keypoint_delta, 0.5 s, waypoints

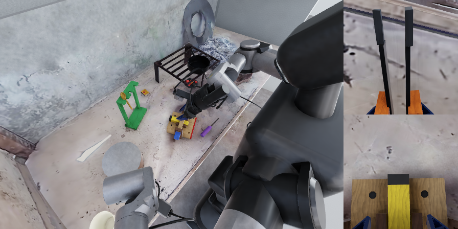R 44 632 442, -52 84 16, 30 0 95, 46. L -104 695 80, -1 100 0, -46 0 -89, 27. Camera 750, 0 82 57, 100 0 0

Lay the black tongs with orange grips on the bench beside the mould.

R500500500502500505499500496 L536502541486501523516500481
